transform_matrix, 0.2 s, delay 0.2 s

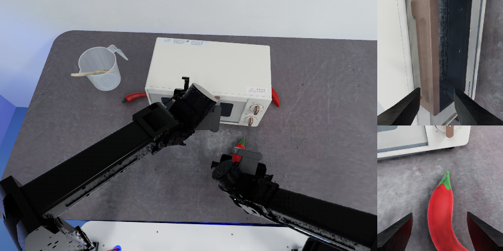R 276 -135 54, 75 -10 -65, -20 -98 -8, 56. L 374 31 202, 69 -6 -72, -71 8 -70, 37. Camera 38 7 774, 43 3 -90, 3 -100 -1
right matrix: 0.629 -0.202 0.750 0.276 -0.190 -0.976 -0.103 -0.135 0.753 -0.078 -0.653 0.054; gripper: 0.056
left matrix: -0.096 -0.713 0.694 0.374 -0.995 0.079 -0.057 0.031 -0.014 -0.696 -0.717 0.202; gripper: 0.037

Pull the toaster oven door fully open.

right matrix: 0.635 -0.223 0.739 0.292 -0.230 -0.969 -0.095 -0.133 0.737 -0.109 -0.666 0.028; gripper: 0.023
left matrix: -0.098 -0.713 0.694 0.374 -0.995 0.080 -0.058 0.031 -0.014 -0.696 -0.718 0.203
